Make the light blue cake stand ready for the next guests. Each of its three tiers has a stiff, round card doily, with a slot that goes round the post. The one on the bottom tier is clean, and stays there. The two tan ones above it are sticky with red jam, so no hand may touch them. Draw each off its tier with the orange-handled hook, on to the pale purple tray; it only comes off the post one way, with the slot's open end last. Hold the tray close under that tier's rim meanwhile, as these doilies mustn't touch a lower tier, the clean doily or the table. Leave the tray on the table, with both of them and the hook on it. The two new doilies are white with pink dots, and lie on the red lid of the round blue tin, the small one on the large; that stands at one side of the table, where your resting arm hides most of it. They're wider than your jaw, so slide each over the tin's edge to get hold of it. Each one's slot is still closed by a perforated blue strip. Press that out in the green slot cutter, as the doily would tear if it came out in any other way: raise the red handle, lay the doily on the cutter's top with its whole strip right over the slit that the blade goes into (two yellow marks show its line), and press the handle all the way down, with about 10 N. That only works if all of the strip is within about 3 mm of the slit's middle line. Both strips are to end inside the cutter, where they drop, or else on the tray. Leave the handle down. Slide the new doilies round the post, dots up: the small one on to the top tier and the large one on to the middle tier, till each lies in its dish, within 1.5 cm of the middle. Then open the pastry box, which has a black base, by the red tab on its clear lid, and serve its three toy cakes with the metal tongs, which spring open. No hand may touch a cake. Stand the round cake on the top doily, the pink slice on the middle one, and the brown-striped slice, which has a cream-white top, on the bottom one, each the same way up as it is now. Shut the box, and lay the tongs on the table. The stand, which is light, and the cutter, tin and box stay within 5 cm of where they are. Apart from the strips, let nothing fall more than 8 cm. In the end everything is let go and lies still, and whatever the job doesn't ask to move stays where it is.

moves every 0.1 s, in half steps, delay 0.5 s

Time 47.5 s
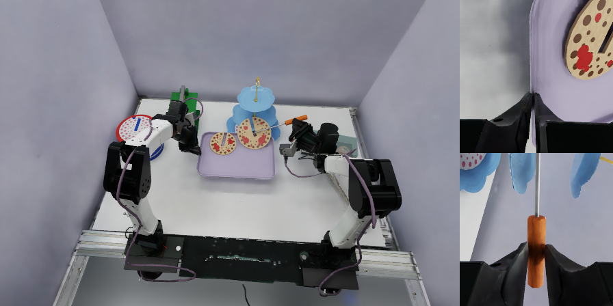C556 R570686411445523580470405507020 L476707391541586531591459492004

R507508459492528497490
R507510457490528497490
R507510457490530497490
R507512457490530497490
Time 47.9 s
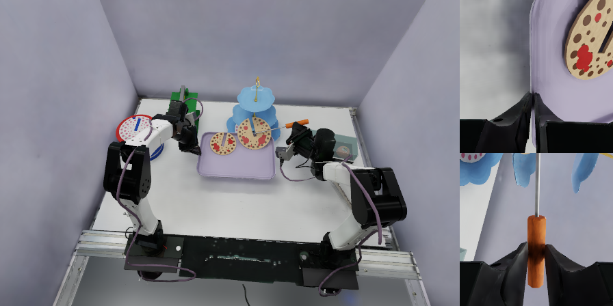C556 R570686406453524585469405510020 L476707391541586531591459492004

R507512457490530499490
R509512455490530499490
R504512454490526499490
R502510454492522499490
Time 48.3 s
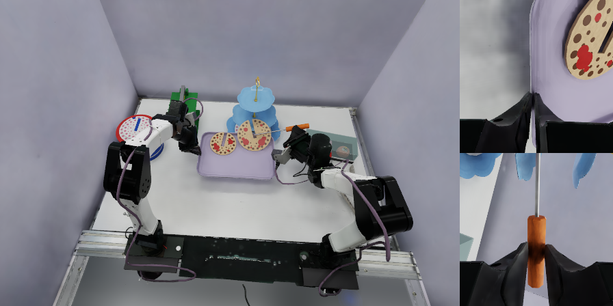C556 R568685401462526589468406513020 L476707391541586531591459492004

R502512452492516499490
R504514450494510498490
R506514447494508500490
R506516447494506500490
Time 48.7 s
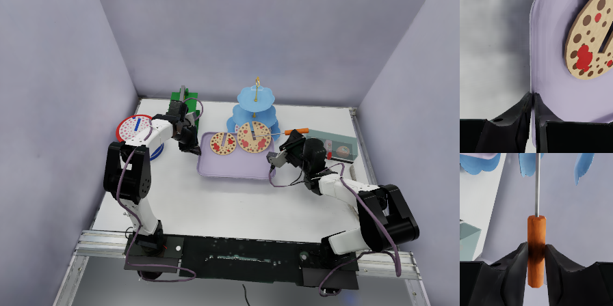C556 R566684395471528592468407518020 L476707391541586531591459492004

R504516452494506500490
R504516454494506500490
R503514460494506500490
R503514464494504500490
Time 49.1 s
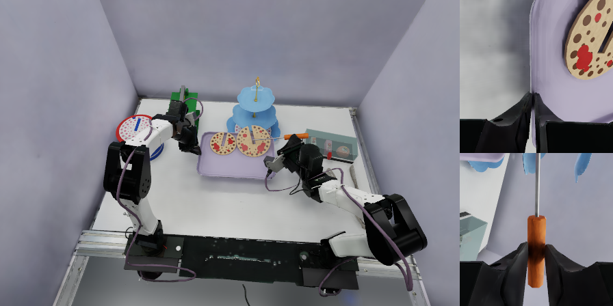C556 R565684389475528593468407520020 L476707391541586531591459492004

R504518474492504499490
R504522480492504499490
R505514484488504497490
R507506485486504495490
